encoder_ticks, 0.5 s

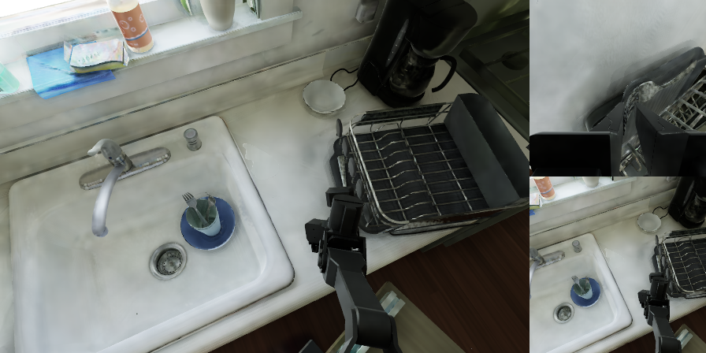R joints -52 94 37 12 15 -108, 201 -335 42, 22 -70 -68, 68 -40 62, 7. Camera 150 -1 750, 34 -32 -88, -68 -73 0
1452,3112,2468,2182,2217,822,7

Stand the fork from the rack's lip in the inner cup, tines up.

1573,2991,2514,2005,2244,1034,0
